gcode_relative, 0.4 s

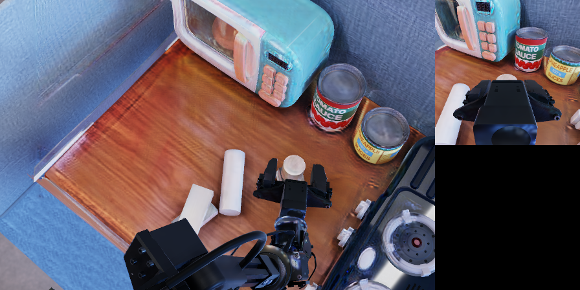R 393 -16 51, 82 47 -34, 49 -87 0, 48. Camera 101 -113 778, 32 25 -91, 62 -79 0

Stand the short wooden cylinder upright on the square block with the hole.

G91 G1 X-3.5 Y-3.0 Z19.6 A0.0 B0.1 C0.3 S49.8
